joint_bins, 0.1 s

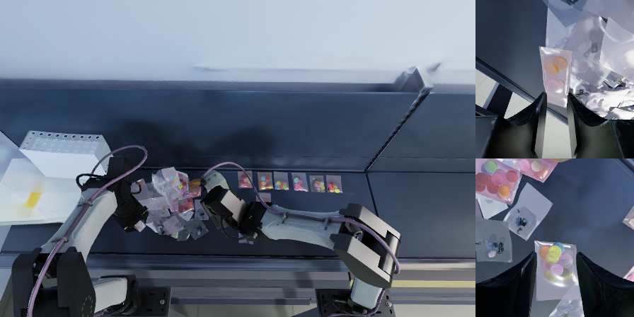R joints 62 107 66 -6 20 15, 255 72 64, 60 41 -69, 61 -79 7, 45. L joints 2 76 46 -52 -7 -44, 205 316 64, 13 13 -98, 73 -68 1, 23. Camera -83 35 898, 53 -1 -85, 1 -100 2

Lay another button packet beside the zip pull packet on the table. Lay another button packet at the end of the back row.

123 121 119 132 127 127 122 118 131 130 128 127 123 59
